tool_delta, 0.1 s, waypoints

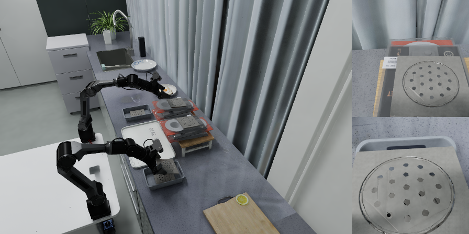R -73 867 793, 61 77 20, 32 0 -95, 100. L -63 724 1258, 80 51 32, 37 0 -93, 103. Camera 977, 0 59 81, 100 0 0

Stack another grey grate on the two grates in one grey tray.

R493500508501501500486 L495508511500500501501
